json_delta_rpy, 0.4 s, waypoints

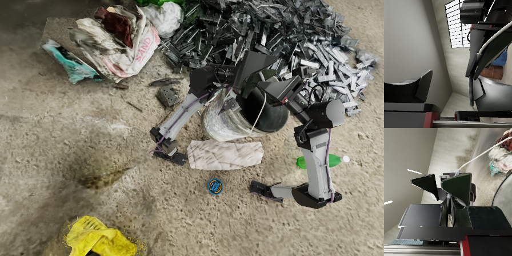R 267 46 606, 33 91 25, 21 19 -96, 6. L 288 47 658, -7 -92 38, 34 -38 -86, 87. Camera -59 170 1058, 25 7 -97, 34 -94 2

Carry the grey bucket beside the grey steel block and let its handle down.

{"right": {"position": {"x": -9.5, "y": -8.0, "z": 24.4}, "rotation": {"roll": 0.5, "pitch": -0.2, "yaw": -0.2}, "grip": 0.00}, "left": {"position": {"x": 10.8, "y": -7.4, "z": -14.3}, "rotation": {"roll": 2.1, "pitch": 3.4, "yaw": -0.8}}}
